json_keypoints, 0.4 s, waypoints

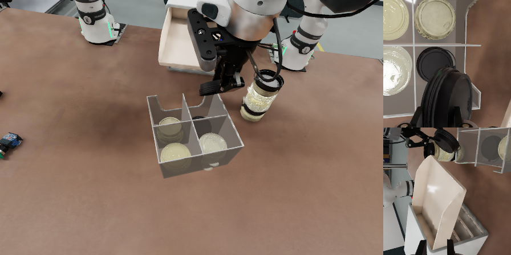R 542 -308 420, -44 74 -50, 25 -43 -87, 24. L 547 73 248, -22 -6 -97, -91 -35 23, 35. Camera 932 5 567, -59 2 -81, -9 99 9
{"right": {"points": [595.7, -397.8, 479.5, 536.8, -298.9, 438.9, 547.9, -318.0, 400.5]}, "left": {"points": [573.7, 80.1, 365.0, 522.5, 63.3, 254.4, 572.2, 82.4, 242.0]}}

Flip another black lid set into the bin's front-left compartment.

{"right": {"points": [594.4, -396.9, 479.2, 535.2, -298.2, 438.7, 546.4, -317.2, 400.2]}, "left": {"points": [573.1, 71.7, 361.0, 534.4, 58.2, 247.8, 552.9, 64.8, 242.5]}}
